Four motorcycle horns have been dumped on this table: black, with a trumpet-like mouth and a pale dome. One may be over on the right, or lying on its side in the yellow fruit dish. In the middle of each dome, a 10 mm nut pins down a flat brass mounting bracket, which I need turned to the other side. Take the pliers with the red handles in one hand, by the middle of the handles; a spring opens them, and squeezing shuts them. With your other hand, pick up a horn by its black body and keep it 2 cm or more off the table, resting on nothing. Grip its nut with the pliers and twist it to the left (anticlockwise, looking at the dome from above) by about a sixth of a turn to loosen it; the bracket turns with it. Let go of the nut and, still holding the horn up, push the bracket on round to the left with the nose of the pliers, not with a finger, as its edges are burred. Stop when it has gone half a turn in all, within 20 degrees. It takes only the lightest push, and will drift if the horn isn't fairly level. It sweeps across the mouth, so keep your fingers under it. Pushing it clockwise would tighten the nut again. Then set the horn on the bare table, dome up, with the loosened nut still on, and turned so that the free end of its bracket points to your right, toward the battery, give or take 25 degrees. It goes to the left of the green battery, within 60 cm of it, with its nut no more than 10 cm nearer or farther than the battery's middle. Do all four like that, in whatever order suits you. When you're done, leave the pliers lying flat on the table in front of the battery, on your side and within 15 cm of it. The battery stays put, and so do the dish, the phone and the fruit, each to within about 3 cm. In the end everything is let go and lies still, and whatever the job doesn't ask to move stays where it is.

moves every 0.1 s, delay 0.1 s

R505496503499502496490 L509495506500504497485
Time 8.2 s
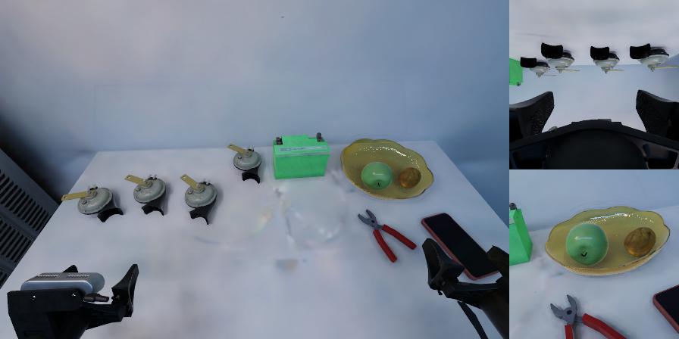C546 R583595296506523597599511492100 L432603290500539592400499500100

R511493506499504492490 L519489512500508494485
R514489510498504487495 L527483521500510492493
R514485512498504484500 L532477528502510489500
R513484514498503484500 L533475532502510488500
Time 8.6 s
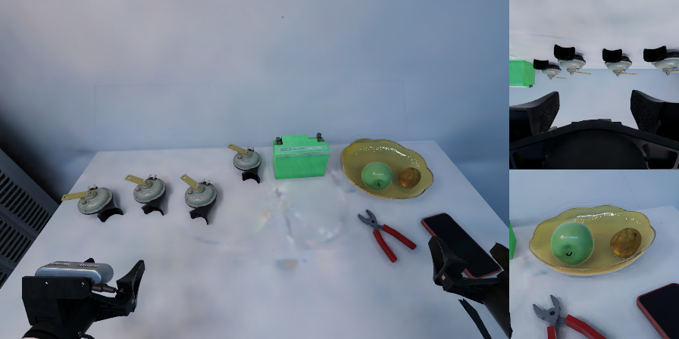C546 R586595297511526596599503487091 L438603293510543590400504509086

R509487510499501488500 L523480523503506491500
R506490513498499488500 L521486525502503493500
R506493516495498487500 L523493530500502494500
R506493519494497485500 L527494536500502493500
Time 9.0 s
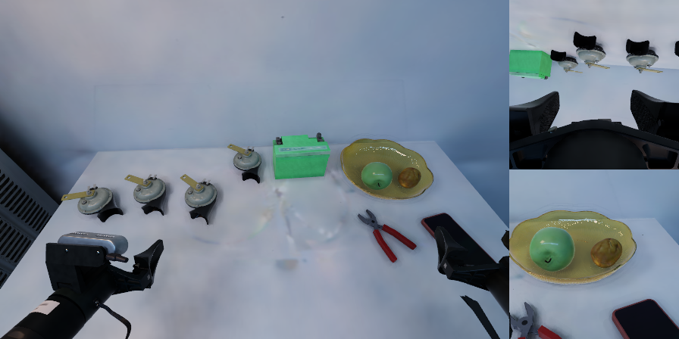C546 R589592301517528595598490485091 L446599301521543588402512517086

R504493514496497489500 L520491528502500495500
R502497515496495490500 L517498528502498498500
R501503518494494491500 L518507530500497501500
R501505521492492490500 L520512535500497503500
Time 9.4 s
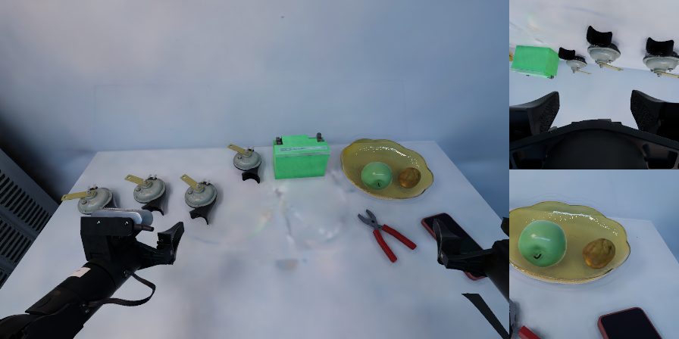C546 R590592305517532593597478489091 L453600310524545586403517519086

R500502516494493492500 L514506527502497502500
R499505515494492494500 L515508526502497503500
R498511515492491497500 L518512527502497504500
R496515516490489498500 L521517531502496506500
